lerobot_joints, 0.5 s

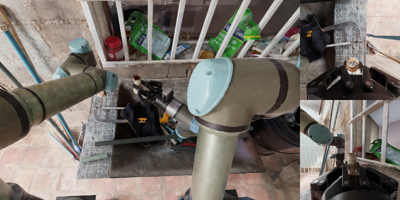R joints 88 -52 133 -261 -39 -179, 498 29 219, 65 76 0, 76 -65 0, 32. L joints 71 -69 107 -128 -91 -17, 570 249 62, -1 1 -100, 1 100 1, 46. Camera 80 -1 757, 53 -3 -85, -3 -100 1
{"right_j1.pos": 88.4, "right_j2.pos": -52.3, "right_j3.pos": 133.0, "right_j4.pos": -261.0, "right_j5.pos": -38.9, "right_j6.pos": -179.3, "right_grip.pos": 37, "left_j1.pos": 71.4, "left_j2.pos": -69.4, "left_j3.pos": 107.0, "left_j4.pos": -127.5, "left_j5.pos": -90.6, "left_j6.pos": -17.4, "left_grip.pos": 52}

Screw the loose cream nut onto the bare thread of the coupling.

{"right_j1.pos": 88.4, "right_j2.pos": -52.3, "right_j3.pos": 133.0, "right_j4.pos": -261.0, "right_j5.pos": -38.9, "right_j6.pos": -179.3, "right_grip.pos": 0, "left_j1.pos": 68.4, "left_j2.pos": -78.8, "left_j3.pos": 98.4, "left_j4.pos": -110.2, "left_j5.pos": -90.4, "left_j6.pos": -14.9, "left_grip.pos": 6}
